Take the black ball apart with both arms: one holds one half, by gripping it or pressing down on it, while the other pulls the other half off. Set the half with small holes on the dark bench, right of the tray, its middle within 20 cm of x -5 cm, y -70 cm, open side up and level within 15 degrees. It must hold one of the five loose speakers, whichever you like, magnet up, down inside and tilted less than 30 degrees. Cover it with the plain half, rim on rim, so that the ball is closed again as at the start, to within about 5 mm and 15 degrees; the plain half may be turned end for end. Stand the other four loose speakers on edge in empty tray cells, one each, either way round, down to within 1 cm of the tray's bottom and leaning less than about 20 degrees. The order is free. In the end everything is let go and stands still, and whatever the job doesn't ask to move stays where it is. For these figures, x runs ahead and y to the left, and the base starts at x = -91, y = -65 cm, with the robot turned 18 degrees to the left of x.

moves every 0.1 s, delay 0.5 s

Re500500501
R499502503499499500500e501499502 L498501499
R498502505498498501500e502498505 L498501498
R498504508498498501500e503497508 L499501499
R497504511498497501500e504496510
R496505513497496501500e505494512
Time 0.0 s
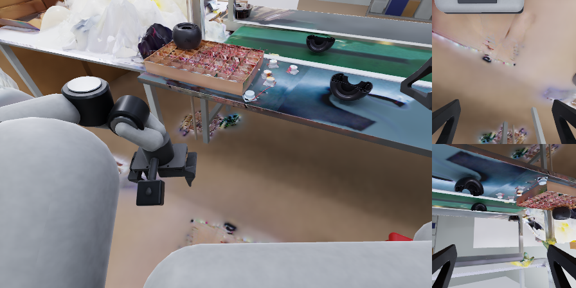C546 R578544323500560580400500500089e617565237 L473608324506600497400506500089e409541269

R494506514496495501500e506492515
R493507515495495501500e506491516
R492508516494494501500e506489517
R492509517494494501500e506488518
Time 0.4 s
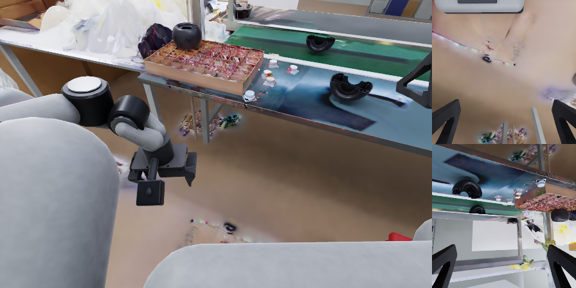C546 R578545325498562578400499499089e618565239 L473608324506600497400506500089e409541269

R491510517494494500500e505488518
R490511516493494500500e505486519
R490512514493494499500e505485518
R490514513493494499500e504484518
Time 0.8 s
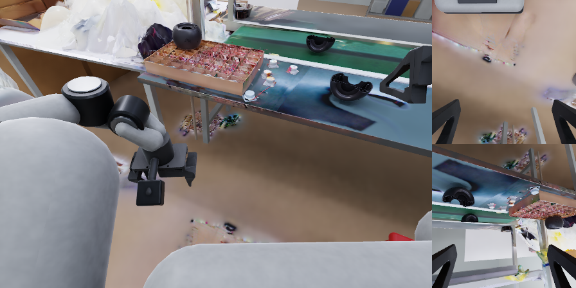C546 R576549330493567574400496494089e619563244 L473608324506600497400506500089e409541269

R490516512492494498500e504482517
R491517510491494497500e503480517
R492517507491494497500e502479516
R494517505491495497500e502479514
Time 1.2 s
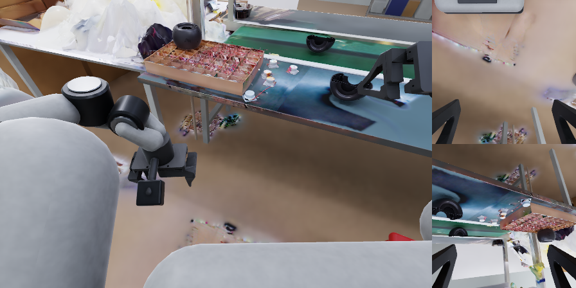C546 R572555338486575565401493487089e622557252 L473608324506600497400506500089e409541269

R495519502491495496500e501479512
R497519499491496495500e500478511
R498519496490496495500e500478509
R500519494490497496500e499478507
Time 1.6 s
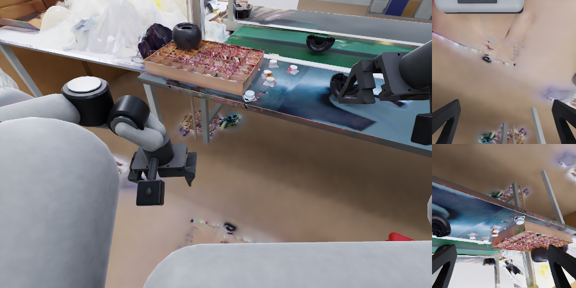C546 R568563342484583553402493481089e623551259 L473608324506600497400506500089e409541269

R503517493491497496500e499478504
R505518490492498495500e498479503
R506518487492498495500e498480501
R506517485491499496500e498481500
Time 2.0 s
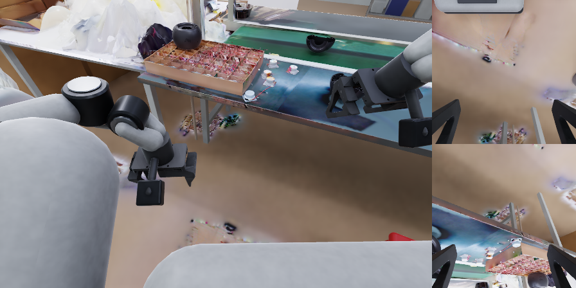C546 R567573342485591538403494476089e623543264 L473608324506600497400506500089e409541269

R507516484491499496500e497482500
R508512485493499496500e497483498
R509510485494499496500e497484497
R509510484494500496500e497486497
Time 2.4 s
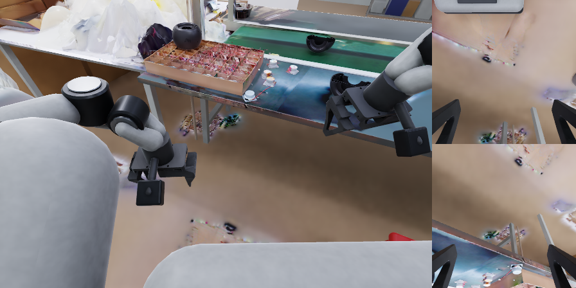C546 R568582339490596525403497475089e623535266 L473608324506600497400506500089e409541269

R508510484494500497500e498488496
R507508486495500498500e498489496
R506506487495500498500e498491497
R505504489496500498500e498492497
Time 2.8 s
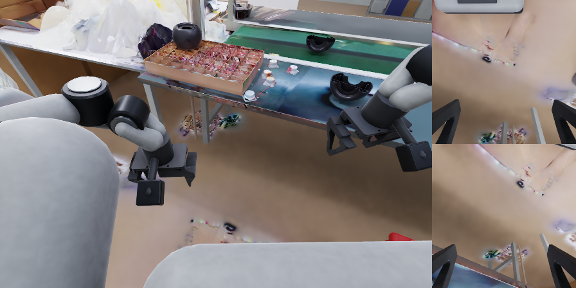C546 R570589333495599513403498474089e622529265 L473608324506600497400506500089e409541269

R504501494e499494498
R502499498e500497498
R501502496e500499499
R499505494
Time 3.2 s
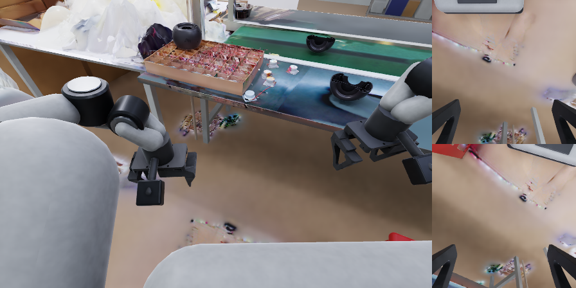C546 R574594326499600503403500475089e621524264 L473608324506600497400506500089e409541269

R498502496
R498500498
R498500499
hold
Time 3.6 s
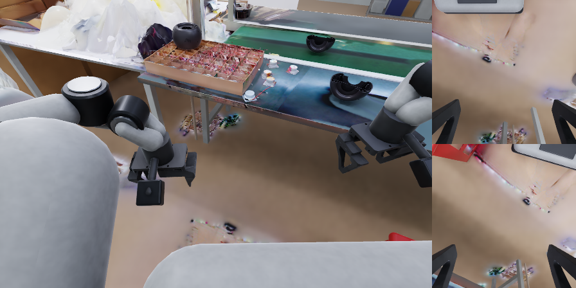C546 R576594324502600503403503475089e621522263 L473608324506600497400506500089e409541269

hold
L501499500499499499500e500499500
L504497503498496498500e501499502
L509493507496491496500e502498505
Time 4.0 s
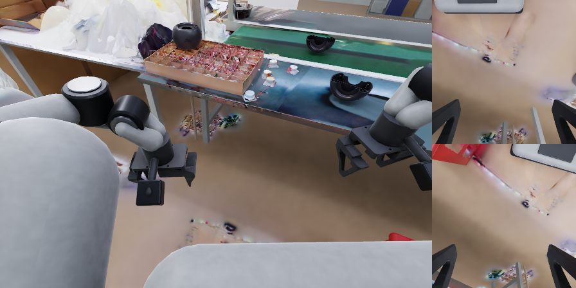C546 R576595323501600502403502475089e621522263 L473608324506600497400506500089e409541269

L515488511494486494500e504496508
L518485513492483493500e506494511
L521482515490481493500e507492513
L522481515487479494500e510489516
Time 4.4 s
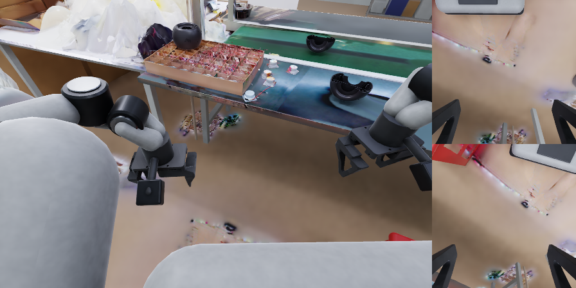C546 R576595323501600501403501475089e621522263 L473608323506600496400506499089e409540269

L523480514484478495500e512486518
L522481512482477498500e514482519
L520482510480477501500e517478520
L516484507479477505500e520473519
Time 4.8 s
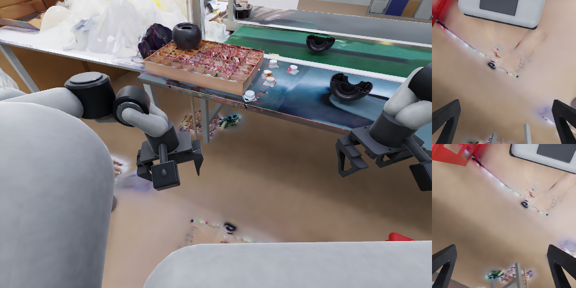C546 R576595323501600501403501475089e621522263 L479604327517598486404514476089e411539272

L509486505478477509500e522469517
L503486503478476513500e525466515
L495486503479475517500e527463511
L488484504481474519500e528461507
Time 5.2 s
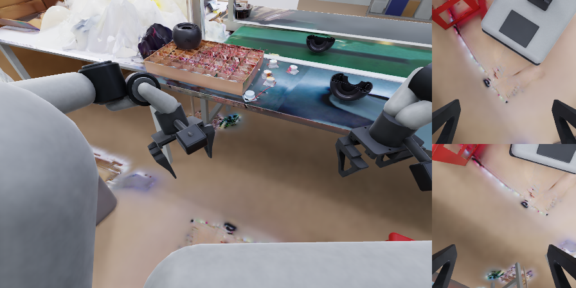C546 R576595323501600501403501475089e621522263 L487598330530590468419507442089e416533279

L481481506484473521500e530460503
L476477509487473522500e530461498
L474472511491472521500e530463495
L473468512494472520500e529465491
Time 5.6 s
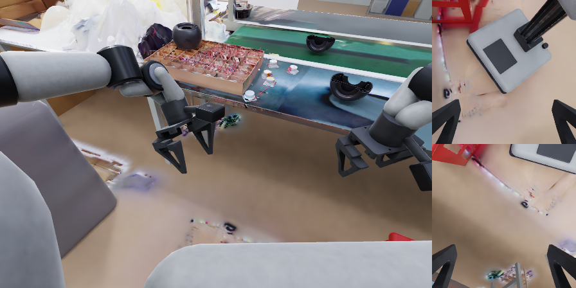C546 R576595323501600501403501475089e621522263 L489595330534579449447471420089e425521285

L473465512496474518500e528468489
L476464512499476516500e525473488
L480465510501479513500e522477487
L485469508502482510500e518482488
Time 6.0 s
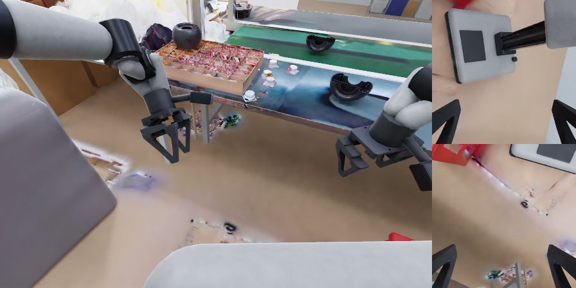C546 R576595323501600501403501475089e621522263 L479589331534575443495441419089e436506286

L489476506502487507500e513487491
L495485504501493504500e508493495
L499494501500497502500e504497499
hold
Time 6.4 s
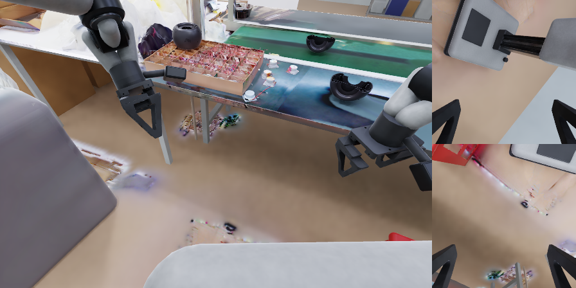C546 R576595323501600501403501475089e621522263 L468577335536580452539440430089e446495282

hold
hold
hold
B505501498
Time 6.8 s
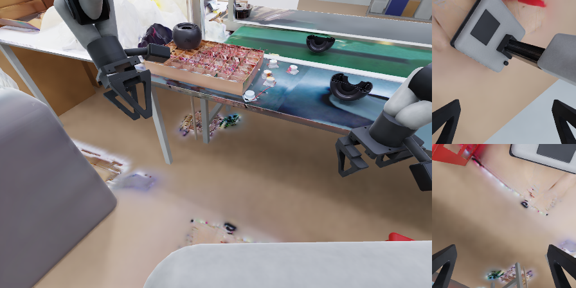C546 R576595323501600501403501475089e621522263 L463569337536584459554445436089e451490278

B509503497
B514505497
B517507497
B518507497
B518507497
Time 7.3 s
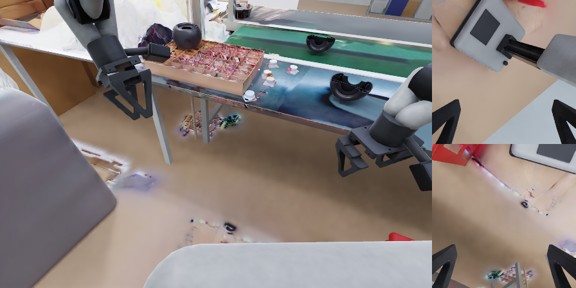C546 R576595323501600501403501475089e621522263 L464568337536584459555445437089e451490279

B518507497
B518507497
B518508497
B518508497
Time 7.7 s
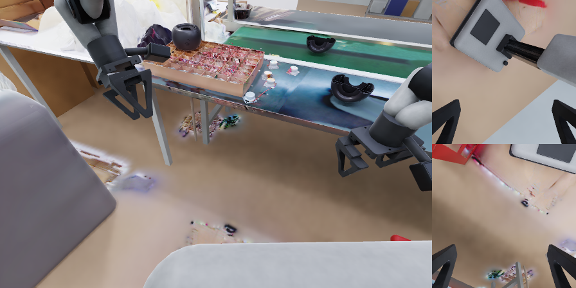C546 R577595321501600501403501475089e622522261 L466568335536584459555445437089e453490277

B518508497
B518507497
B518507497
B518507497
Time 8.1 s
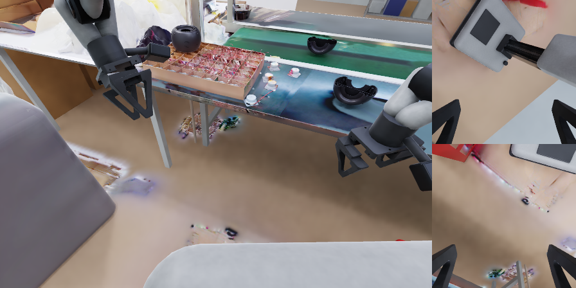C547 R574593319501600501403501476089e619520258 L462566334536584459555445437089e449488275

B518507496
B518508496
B518508497
B518508497
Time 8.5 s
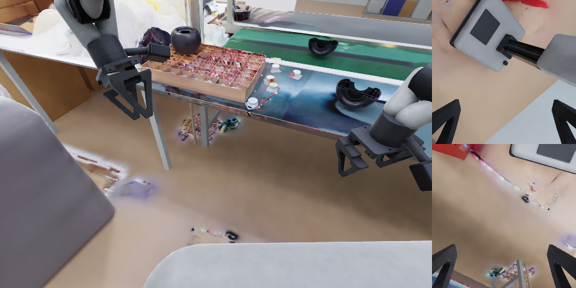C546 R576595318501600501403501475089e622522257 L465568331536584459555445437089e452489273

B518507497
B518507497
B518507497
B518507497
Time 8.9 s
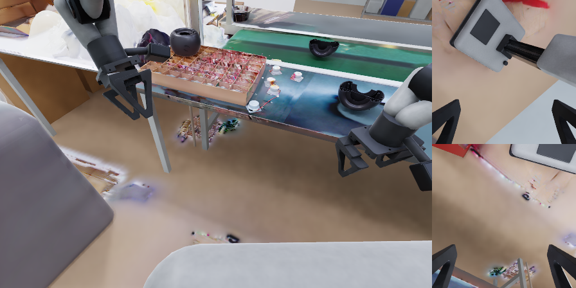C546 R573591319501600501403501474089e619518260 L461564332537584459556445438089e449486273

B518508497
B518508497
B518508497
B518507497
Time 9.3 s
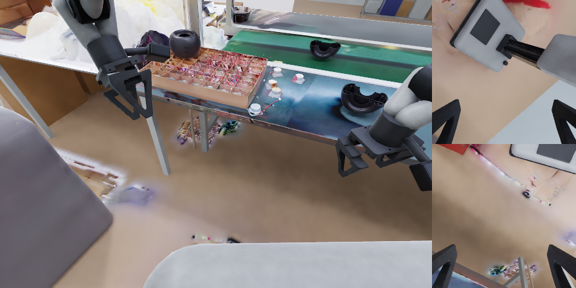C546 R573591316501600501403501475089e618518256 L461565330536584459555445437089e449486272

B518507496
B518507496
B518507497
B518508497
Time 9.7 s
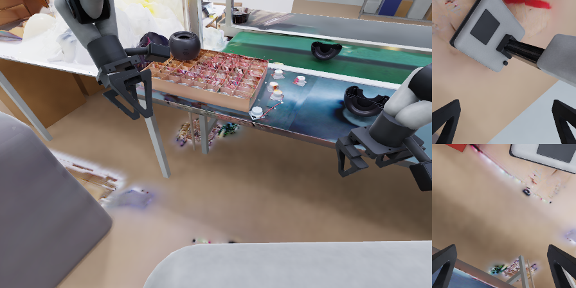C546 R574594319501600501403501475089e619520259 L462567333536584459555445437089e450488275

B518508497
B518508497
B518507497
B517507496
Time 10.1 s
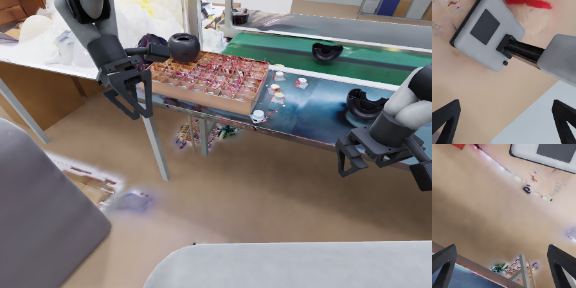C546 R575594319501600501403501474089e621521259 L463567332536584459556445437089e451489274

B517507497
B517507497
B518508497
B518508496
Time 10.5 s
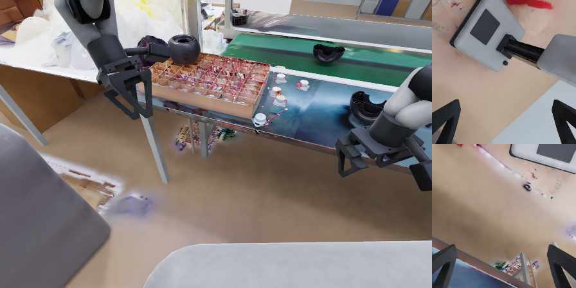C546 R575593319501600501403501475089e620520259 L463566333536584459555445437089e451488274

B518508497
B518508497
B518507496
B518507497
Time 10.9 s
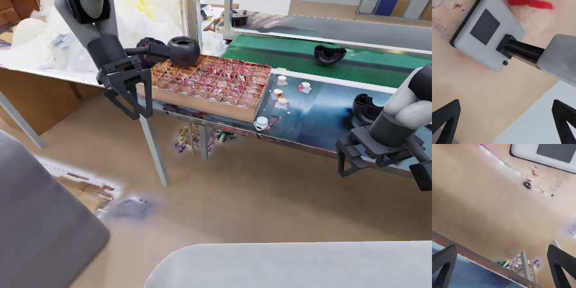C546 R578595319501600501403501475089e623522259 L466569333536584459555445437089e453490274

B518507497
B518507497
B518508497
B518508497
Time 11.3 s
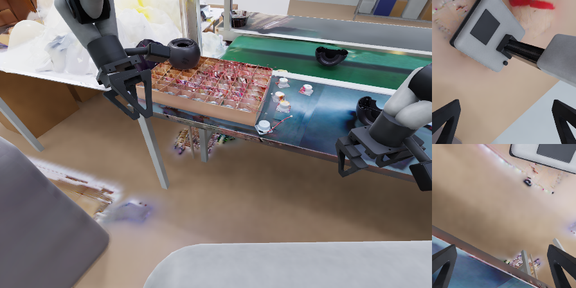C546 R574593320501600501403501475089e619520260 L462566334536584459555445437089e449487276

B518508497
B518507496
B518507496
B518507497
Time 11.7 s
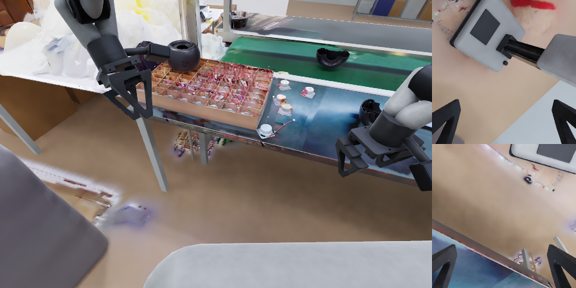C547 R575591318501600501403501475089e620517258 L463564331536584459555445437089e450485273

B518508497
B518508497
B518508497
B518507497
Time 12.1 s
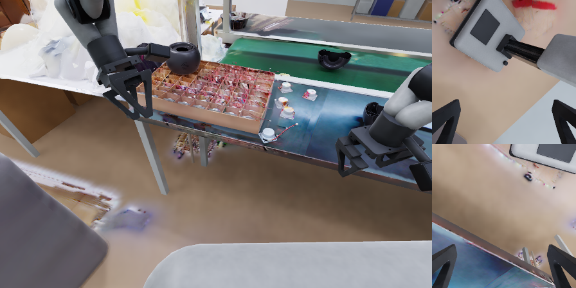C546 R573592319501600501403501475089e618519258 L461565332536584459555445437089e448487274

B518507497
B518507497
B518508496
B518508496
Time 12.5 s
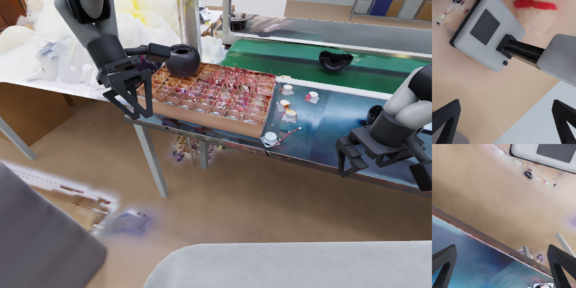C546 R577592319501600501403501475089e623519259 L465565332536584459555445437089e453486274

B518508497
B518507497
B517507497
B517507497
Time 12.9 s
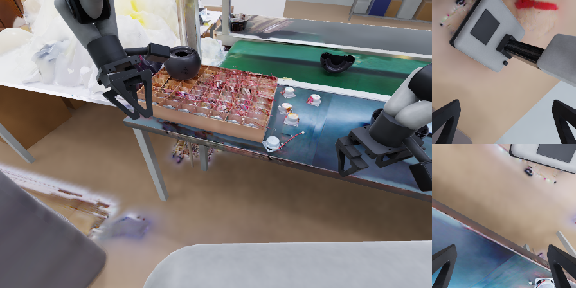C546 R576599317501600501403501474089e622526257 L464573330537584459556445438089e452494272

B517508497
B518508497
B518508496
B518507496
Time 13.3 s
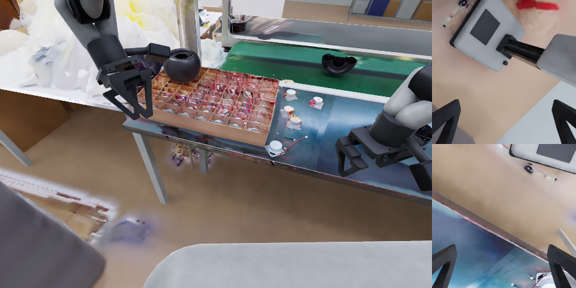C546 R574594320501600501403501474089e619521260 L462568333536584459556445437089e450489275

B518507497
B518507497
B518508497
B518508497
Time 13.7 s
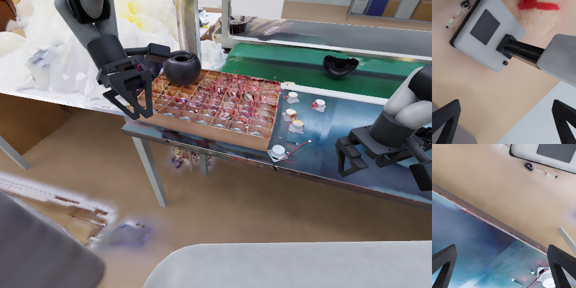C546 R575593320501600501403501475089e620520260 L463567334536584459555445437089e450488275

B518508497
B518507497
B518507497
B518507497
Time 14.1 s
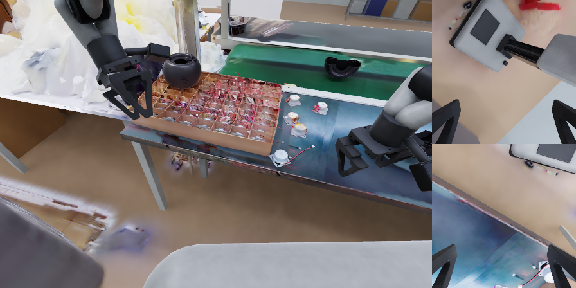C546 R576593321501600501403501474089e621520261 L464566334537584459556445438089e452488275

B518508496
B518508496
B518508497
B518507497
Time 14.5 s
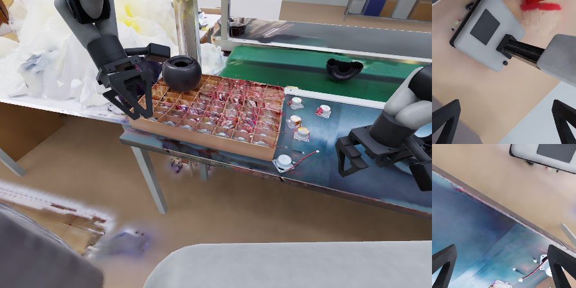C546 R575594320501600501403501474089e621521260 L463567333537584459556445438089e451489274

B518507497
B517507497
B517508497
B517508497
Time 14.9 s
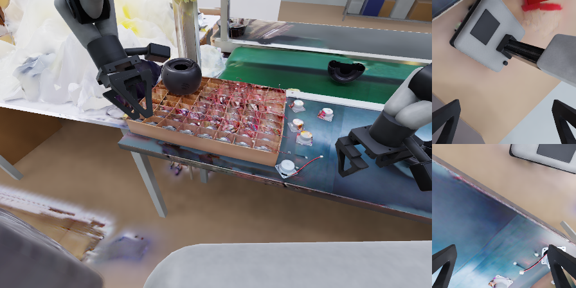C546 R574595319501600501403501475089e619521259 L462568333536584459555445437089e450489274

B518508497
B518508496
B518507496
B518507497
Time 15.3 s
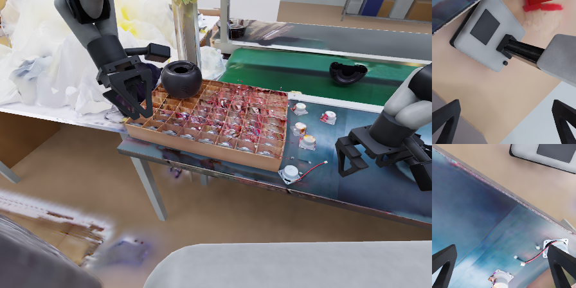C545 R574593325501600501403501474089e620519265 L462566337537584459556445438089e450487279

B518507497
B518508497
B518508497
B518508497
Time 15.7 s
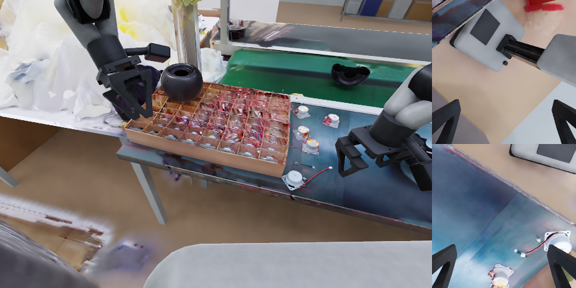C546 R577593321501600501403501474089e623520261 L465567334537584459556445438089e453488276

B518507496
B518507496
B518507497
B518508497
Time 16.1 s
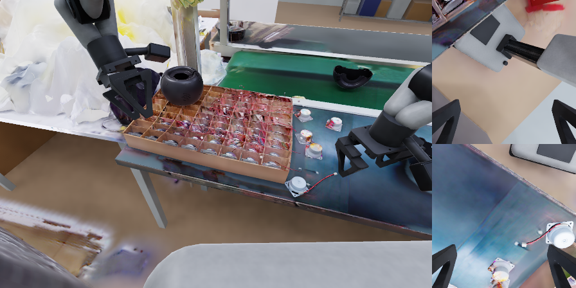C546 R576591321501600501403501474089e622518261 L464564333537584459556445438089e452485275

B518508497
B517508497
B517508497
B517507497
